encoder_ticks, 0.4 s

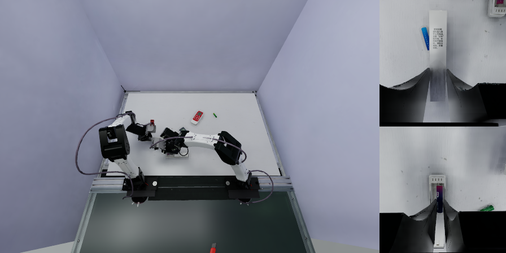R joints 64 120 89 -32 -13 -25, 185 133 41, -2 50 -86, 100 4 0, 9. L joints 10 101 63 -61 43 103, 285 271 58, 2 -68 -73, -100 -3 0, 26. Camera -171 21 957, 52 -1 -85, -1 -100 1
2779,3416,3063,1687,1897,1765,9,2167,3192,2763,1354,2538,3224,26

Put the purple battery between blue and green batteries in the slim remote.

2782,3426,3073,1684,1902,1770,0,2167,3192,2763,1354,2538,3224,0
